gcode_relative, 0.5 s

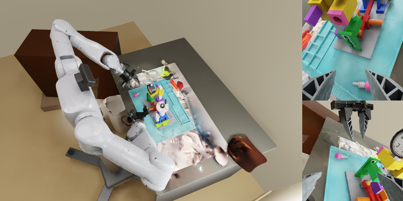R 282 33 125, 40 86 -33, 85 -21 48, 81. L 345 202 120, 49 -40 -78, -85 -41 -33, 44. Camera 68 -577 1118, 26 51 -82, 89 -45 0

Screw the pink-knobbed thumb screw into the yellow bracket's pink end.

T1 G91 G1 X-2.9 Y-1.5 Z-13.9 A0.4 B-0.5 C-0.1 S82.6
T2 G91 G1 X-11.1 Y0.0 Z-13.8 A-3.1 B4.8 C20.2 S42.1
